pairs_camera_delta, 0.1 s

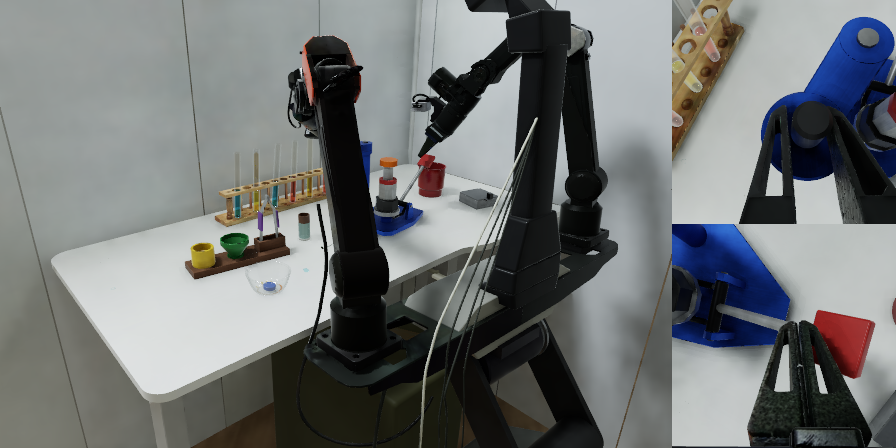R 225 -185 1315, -50 66 56, 47 -34 82, 0. L 6 -202 1211, 37 17 91, 90 17 -40, 20. Camera 501, 0 -92 -39

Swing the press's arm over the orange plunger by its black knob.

R: position x=+0 y=+0 z=+0 | L: position x=+5 y=+1 z=-4 rotation rx=+0.1 ry=-1.7 rz=-0.8 grip=+1
